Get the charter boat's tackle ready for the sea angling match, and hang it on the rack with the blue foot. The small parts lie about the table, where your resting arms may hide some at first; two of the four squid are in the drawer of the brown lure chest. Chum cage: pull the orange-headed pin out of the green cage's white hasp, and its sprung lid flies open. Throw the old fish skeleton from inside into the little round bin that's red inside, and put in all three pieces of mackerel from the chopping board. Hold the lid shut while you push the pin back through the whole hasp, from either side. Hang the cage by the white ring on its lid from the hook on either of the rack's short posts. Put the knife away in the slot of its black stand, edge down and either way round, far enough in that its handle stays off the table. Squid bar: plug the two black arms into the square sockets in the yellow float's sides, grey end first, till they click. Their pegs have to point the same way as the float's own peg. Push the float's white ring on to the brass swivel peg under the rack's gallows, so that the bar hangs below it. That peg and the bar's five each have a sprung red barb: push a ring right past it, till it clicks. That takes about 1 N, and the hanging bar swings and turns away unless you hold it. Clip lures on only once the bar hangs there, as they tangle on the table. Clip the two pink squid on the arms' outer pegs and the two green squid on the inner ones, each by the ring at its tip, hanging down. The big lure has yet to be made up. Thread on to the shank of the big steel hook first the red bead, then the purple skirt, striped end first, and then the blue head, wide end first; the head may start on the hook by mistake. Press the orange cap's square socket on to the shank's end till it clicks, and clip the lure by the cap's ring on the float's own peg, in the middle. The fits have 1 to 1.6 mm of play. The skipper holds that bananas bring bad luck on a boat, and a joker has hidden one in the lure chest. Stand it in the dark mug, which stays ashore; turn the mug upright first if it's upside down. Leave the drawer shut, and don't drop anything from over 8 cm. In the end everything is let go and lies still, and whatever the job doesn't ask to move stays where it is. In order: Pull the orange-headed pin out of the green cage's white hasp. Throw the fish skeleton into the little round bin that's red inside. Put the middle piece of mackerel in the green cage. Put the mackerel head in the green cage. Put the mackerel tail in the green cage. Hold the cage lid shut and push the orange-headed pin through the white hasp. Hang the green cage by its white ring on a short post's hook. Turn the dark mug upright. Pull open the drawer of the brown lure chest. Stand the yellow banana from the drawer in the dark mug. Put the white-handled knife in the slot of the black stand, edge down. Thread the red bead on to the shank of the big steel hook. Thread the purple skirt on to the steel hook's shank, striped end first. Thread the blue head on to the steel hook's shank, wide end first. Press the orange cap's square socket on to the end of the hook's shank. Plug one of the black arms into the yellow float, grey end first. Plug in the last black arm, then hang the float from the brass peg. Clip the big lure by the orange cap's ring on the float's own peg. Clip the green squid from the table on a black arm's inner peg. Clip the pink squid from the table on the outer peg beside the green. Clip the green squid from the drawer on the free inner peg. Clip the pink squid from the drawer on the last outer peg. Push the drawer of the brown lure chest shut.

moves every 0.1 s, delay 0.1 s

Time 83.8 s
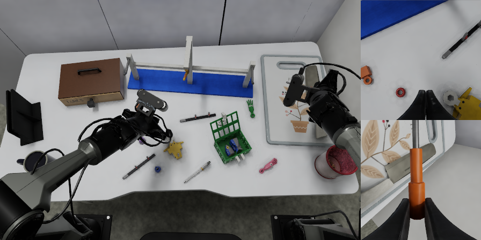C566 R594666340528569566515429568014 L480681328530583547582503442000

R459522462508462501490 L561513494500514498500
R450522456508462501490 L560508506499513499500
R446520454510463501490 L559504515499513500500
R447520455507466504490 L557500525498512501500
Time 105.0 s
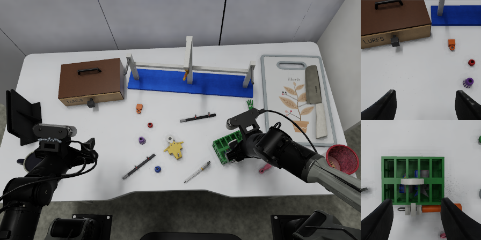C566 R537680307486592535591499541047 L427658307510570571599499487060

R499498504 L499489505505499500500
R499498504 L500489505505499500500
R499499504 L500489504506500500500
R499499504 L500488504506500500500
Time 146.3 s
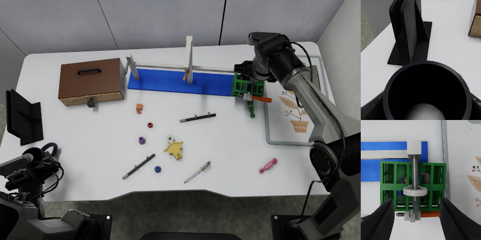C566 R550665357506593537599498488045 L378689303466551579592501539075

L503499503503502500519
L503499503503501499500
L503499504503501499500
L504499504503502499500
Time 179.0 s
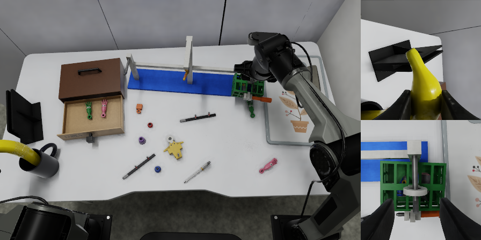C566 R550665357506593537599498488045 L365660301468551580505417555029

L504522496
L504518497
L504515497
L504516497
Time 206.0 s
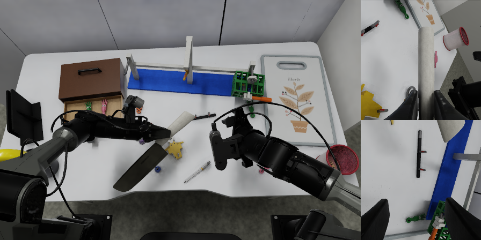C566 R530659309470578554496442581055 L479668317588546510545424453016

R554493500498546533500 L430490526504484515490
R554493499498546533500 L430488527504484514490
R555493499498545532500 L431486527504484514490
R555493498498545532500 L430486527505484514490
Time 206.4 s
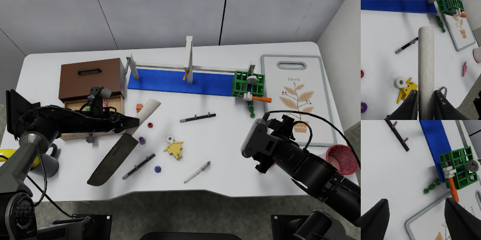C566 R549657308477570567556453568055 L456665325577558526563434460016

R555495497497545532500 L429485527505484515490
R554496496496545532500 L428485528505484515490
R546496496497539528500 L427486528505483515490
R538496497498533524500 L426488528505483515490
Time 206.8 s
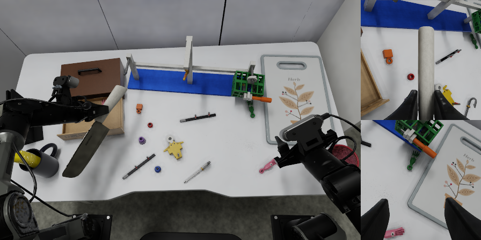C566 R567656306490568573594483529055 L434660333562566542578446469016

R527497498499523517500 L426492528505483515490
R520498499500516511500 L424496529505482515490
R510497500500508506500 L422498530505482516490
R505497501501504503500 L420499531505481517490
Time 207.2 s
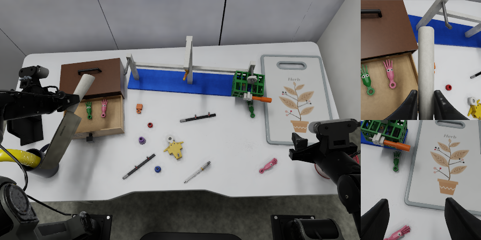C566 R574656304496567574600498507055 L412658341545572553589458481016

R502498501 L419498531505481517490
R502497501 L418498530506481516490
R502498502 L418497529506481516490
R502498502 L418496529506481517490
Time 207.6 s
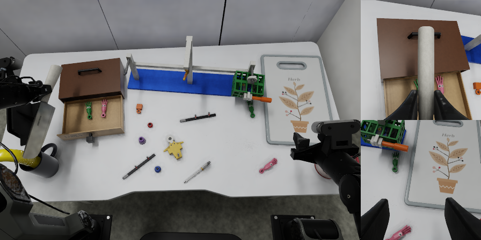C566 R574655304496567575600499506055 L389658349524575562596472497016

R502498502 L417495529506481517490
R502498502 L417494528507481518490
R502498502 L417493527507481518490
R502498502 L417492526507481518490
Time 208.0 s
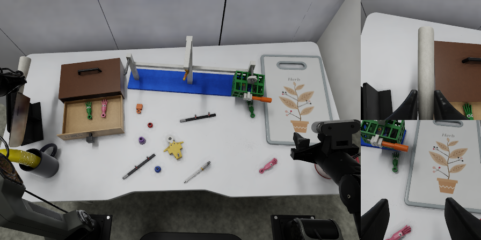C566 R575655304496567575600499506055 L366659358501574567598487513016

R502498502 L431496521506484515490
R501498502 L446500516505487512490
R501498501 L465502509504492509490
R500498501 L477502506504495507490
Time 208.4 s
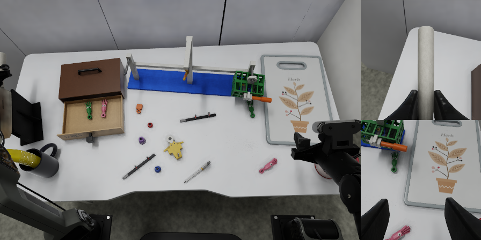C566 R575655304496567575600499506055 L351662363486573567597495526016

R500498502 L483497504504497507490
R500498502 L485494503504497506490
R500498501 L487493502504498506490
R500498501 L487493502503498505490
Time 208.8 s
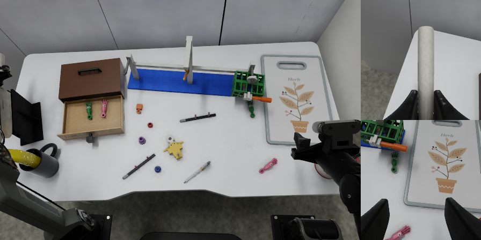C566 R575655304496567575600499506055 L350663364484572568596496527016

R500498502 L487493502503498505490
R500499501 L487492502503498505490
R500498501 L487492502503498505490
R500499501 L487492502503498505490
R500498502 L487492502503498505490
R500498501 L487492502503498505490
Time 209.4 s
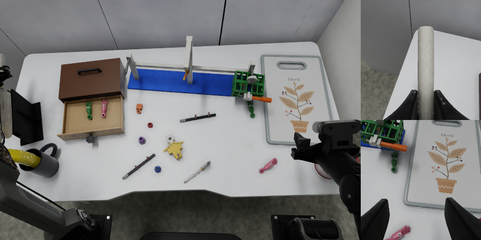C566 R575655304496567575600499506055 L350663363484572568596496527016

R500498501 L489493503503498505490
R500498501 L492494503503498504490
R500499502 L496495502502499503490
R500498502 L498497501
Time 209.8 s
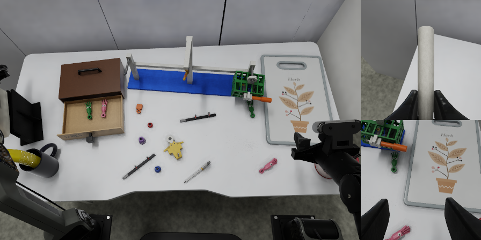C566 R575655304496567575600499506055 L347662364480570569596499529016

R500498501 L499498500
R500498501
R500498501
R500498502
R500498502
R500498501
R500498501
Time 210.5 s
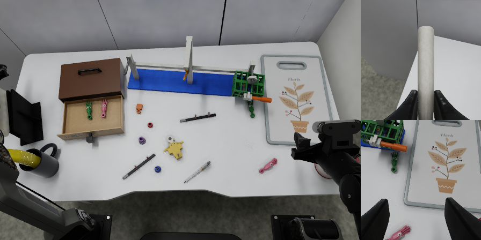C566 R575655304496567575600499506055 L347662364480569569596499529016

R500498502
R500498502
R500498501
R500499501
R500498501
R500498502 L499501500
R500498502 L499503501499500500490
R500498501 L498505501
R500498501 L498508501
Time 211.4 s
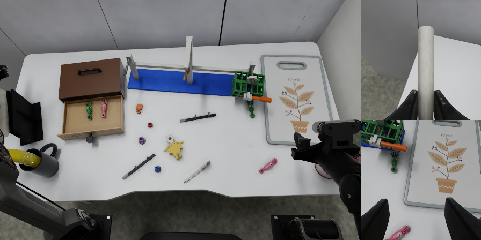C566 R575655304496567575600499506055 L346662364480569569596500528016

R500498502 L498511502
R500498502 L498514502
R500498501 L499517501
R500498501 L500519501
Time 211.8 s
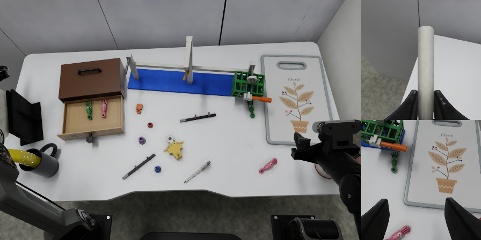C566 R575655304496567575600499506055 L346663364479569569596501528016

R500499502 L500520501
R500499501 L499521501
R500498501 L499522501
R500498501 L499523501
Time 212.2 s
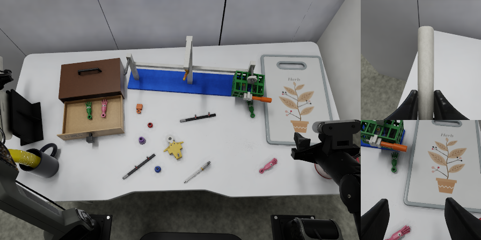C566 R575655304496567575600499506055 L346669364479569569596501528016

R500498502 L500518501
R500499501 L500512501
R500498501 L500507501
R500498502 L500506501
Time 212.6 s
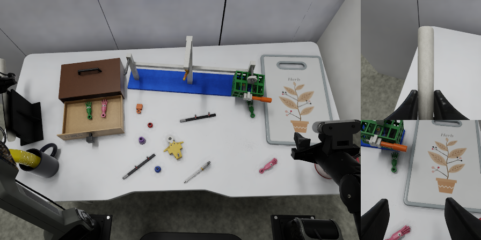C566 R575655304496567575600499506055 L346672364479569569596501528016

R500498502 L500506501
R500498501 L500506501
R500498501 L500506501
R500498502 L500506501
R500498502 L500506501
R500499501 L500505501
R500498501 L500503500
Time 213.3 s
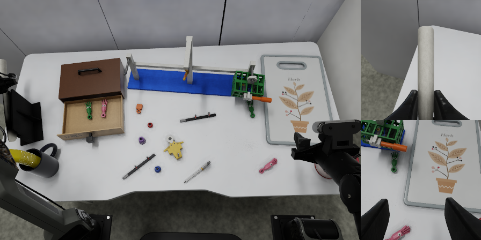C566 R575655304496567575600499506055 L346673364480570569596500528016

R500498502 L500500500
R500498502
R500498501
R500498501
R500499502
R500498501
R500498501
R500498501
R500498501
R500498502
R500499502
R500498501
R500498501
R500499502
R500498502 L500501500
R500498501 L500503500
R500498501 L500505500
R500498502 L500508500
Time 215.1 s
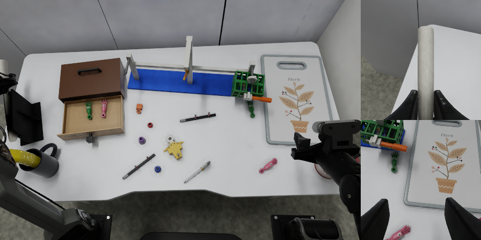C566 R575655304496567575600499506055 L346673364480570569596500528016

R500498502 L500510500
R500498501 L500512500
R500498501 L500513499
R500498502 L500512499
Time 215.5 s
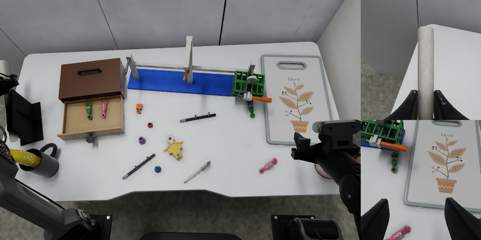C566 R575655304496567575600499506055 L346675365480569569596500528016

R500498502 L500512499
R500498501 L500512499
R500498501 L500515499
R500499502 L500517499
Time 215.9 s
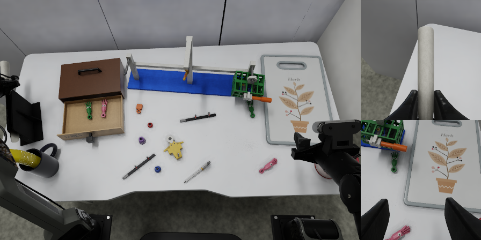C566 R575655304496567575600499506055 L346676365480569570596500528016

R500498502 L500516499
R500498501 L500515499
R500499501 L501515498
R500499501 L501515498
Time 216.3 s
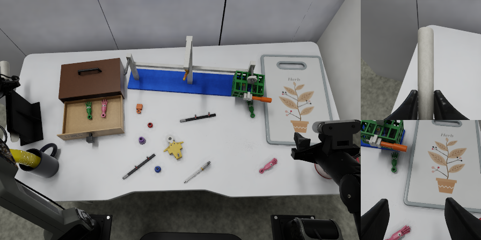C566 R575655304496567575600499506055 L346676365479568571596500528016

R500498501 L501515498
R500498502 L501515498
R500498502 L501515498
R500498501 L501515498
R500499501 L500500500500500500490
R500498502 L500500500
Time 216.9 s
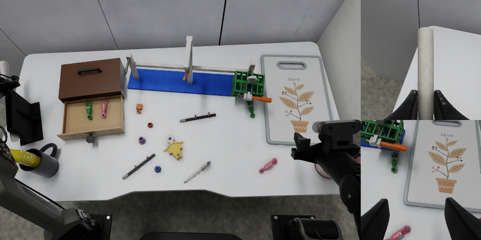C566 R575655304496567575600499506055 L345676365478567571596501529016

R500498501
R500499501
R489505500497491493470 L500501500500500500525
R478511499495483487470 L500501500500500500525
R464521496491472478484 L501501500500500500519
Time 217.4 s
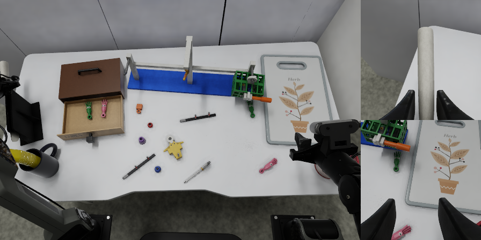C566 R571656304493568573599494515028 L345677365478568570596501529038

R457527494488466472500 L501498500
R452532492487463468500 L505487490
R452533492487462467500 L508478481
R451531493488461467500 L508474479
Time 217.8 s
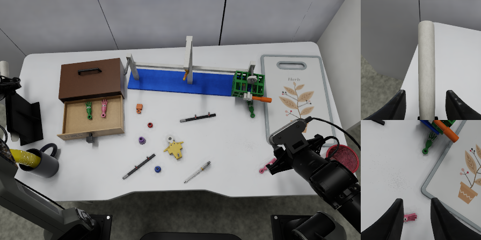C566 R555666301488581557576471558026 L346677363478568570596501529040

R450529494488460468500 L507472482
R449529494488459467500 L506480489
R449530494488458467500 L506487494
R450530493488458467500 L505491497
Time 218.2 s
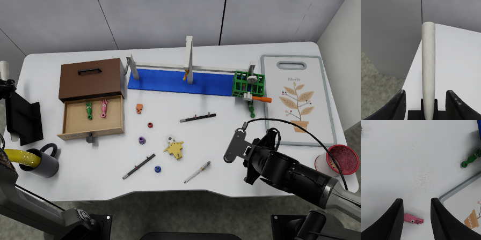C566 R540676300496591541536463586026 L347672359477567570595500530040

R450529493488458467500 L504492498
R451529492487458466500 L504492498
R451530491486458466500 L504491498
R459526491488464471500 L504491498
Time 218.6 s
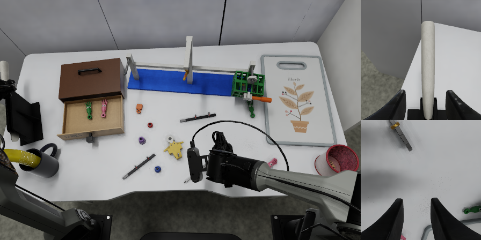C566 R519687298516595528472477593026 L347672359478568570595500530040

R466521492490469475500 L504491498
R477515494493478482500 L504491498
R484510495495484486500 L504491498
R493505497497492491500 L503493499
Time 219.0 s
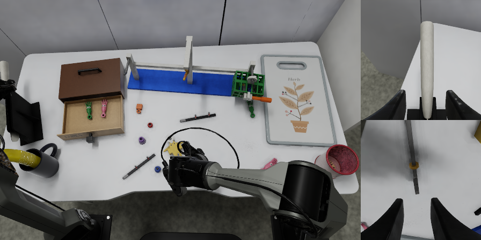C566 R509693297528593526442495582026 L347671358478567571596501529040

R498502497498496495500 L501496499
R501501498499499497500
R501501498
R501500498
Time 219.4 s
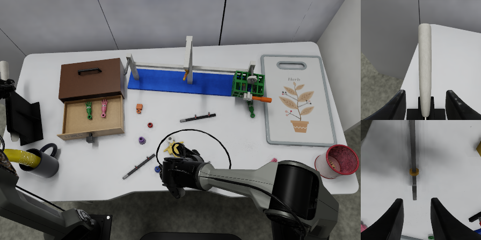C566 R508694297530592525440498580026 L348670358478567571596501529040

R502500498
R502500498
R501501498
R501500499
R502500499
R502501498
R502501498
R502501498
R502501498
R502501498
R501500498
R501500499
hold
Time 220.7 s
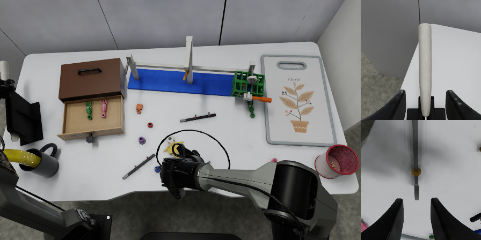C566 R509694296531592525440499580026 L348670358478567571596501528040

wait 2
R502506502
R504513504499500499500
R508523507
R510529509498499499500
R509528510
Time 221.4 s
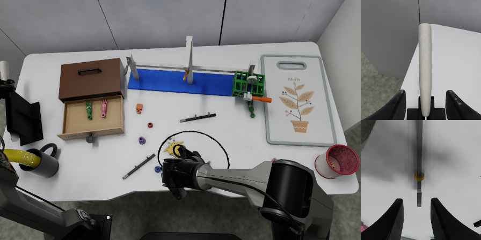C566 R511699297533592523440502580026 L348670358478567571596501528040

R507523510
R505518509
R505515508
R503510506
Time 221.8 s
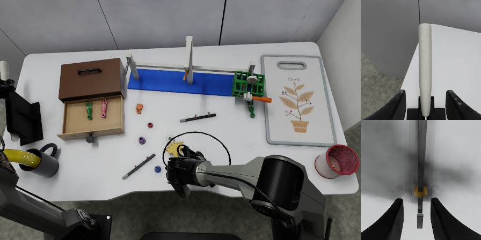C566 R513705298534592522439503579026 L348670358478567571596501528040

R502506504
R501503504
R501502504
R501503504501500501473
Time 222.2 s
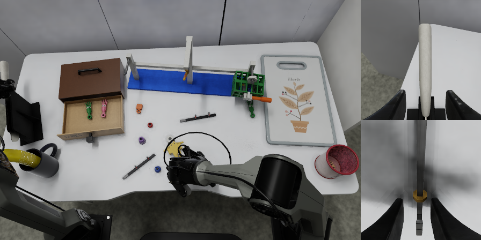C566 R513706299534592522439503579026 L348670358478567571596501528040

R501503504501500501473
R501502503501500501488
R502502503
R502502503
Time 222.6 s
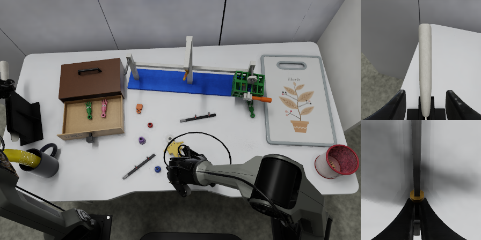C566 R513706299533592522439503579004 L348670358478567571596501528040

R502502503
R502503503
R502503503
R501499503
R502495503
R501496503
R501496503
R501496502
R501496502
R501496502
R501496502
R501496502
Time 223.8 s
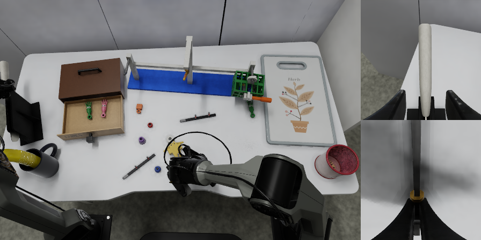C566 R513706299533592523439502579004 L348670358478567571596501528040

R501497502
R501499501
hold
hold
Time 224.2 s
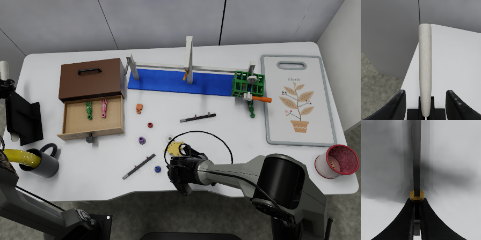C566 R513705299533592523440502580004 L348670358478567571596501528040

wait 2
R500491501 L506487499499502500500
R500482501 L512473498498504500500
R503472498500502502496 L531476495496510501500
R505465496499504505496 L549487491494516502500
R510466490497510515496 L566505490492522502500
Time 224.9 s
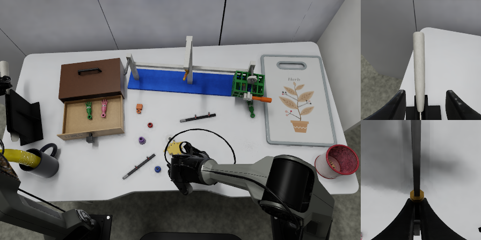C566 R514697300530592524440499580004 L354661356482569571598503522040

R517470484495514523496 L575518488489525503500
R520475480495517529496 L577523487489526503500
R517477479495518533496 L577522487490526503500
R513478482496519534496 L576522486490527504500
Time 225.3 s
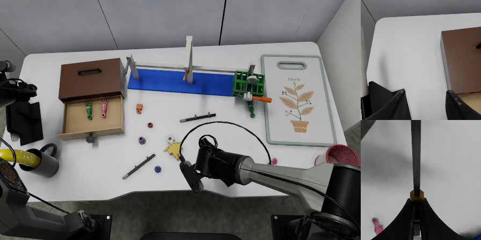C566 R523687294508598517456489589004 L379666352499575566600506494040

R512478485497520533496 L576522485490527504500
R508485498501520530496 L576522484490527504500
R505491511504520527496 L575521483490526504500
R497501531510520522496 L575521483490526504500
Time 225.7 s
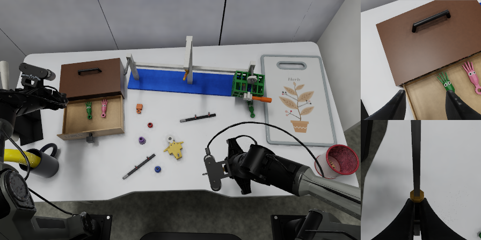C566 R528682292482597517480480596004 L401670348512581557594508468040

R491508545514521518496 L575521482489526503500
R475518550512520523496 L575522481489526503500
R463528550510517528496 L575522480489525503500
R458531544507514533496 L574521480489525503500
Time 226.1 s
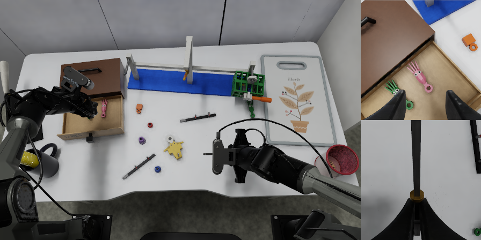C566 R525689306465587536509465593004 L429676343525587542577508437040

R459529539506514537496 L573522480489525503500
R461521520499510539496 L571526481489524504500
R463515505493506539496 L568528482489523504500
R467508490488501533496 L550534487492517503500
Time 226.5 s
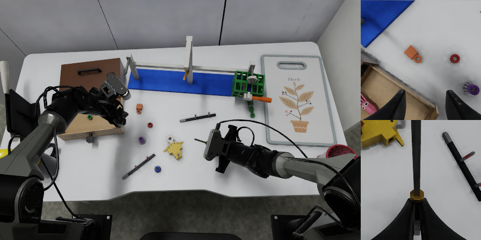C566 R514699314441568543535473590004 L453681337531592525557503418040

R472504482486498527496 L533540490494511502500
R480501482488497519496 L518536495496507502500
R485500485490498514496 L512531496497504501500
R491500491494499508496 L508521496498503500500
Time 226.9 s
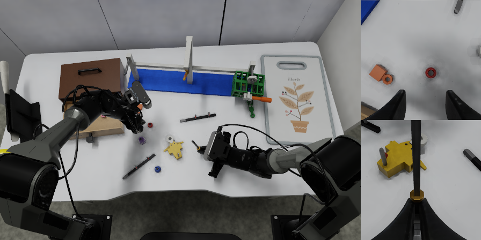C566 R508701309427558534537492593004 L460690335531593518549501413040

R494499496497500505496 L505515495
R496499499498500503496 L504510495
R497500500499500503496 L503510495
R497500500499500503496 L503509495
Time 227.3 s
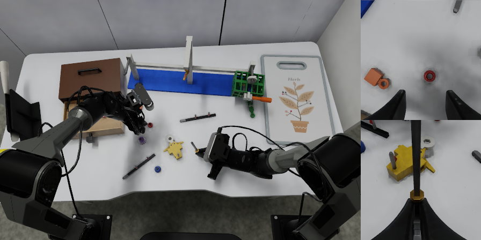C566 R507701308424557532536497593004 L461692335531593518548501412040

R497499501 L503509495
R497499500 L503509495
R497499500 L503509495
R497499500 L503509495
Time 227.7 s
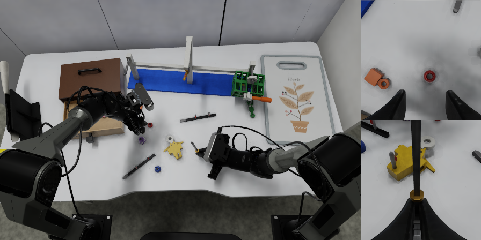C566 R507701308424557532536497593004 L461692335531593518548501412040

R497499500 L503508496
R497499500 L502505498
R497499500 L501502499
R497500500
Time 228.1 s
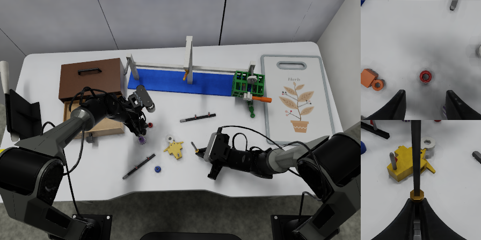C566 R507701308423556532536497593004 L462694334532593516547499412040

hold
hold
hold
hold
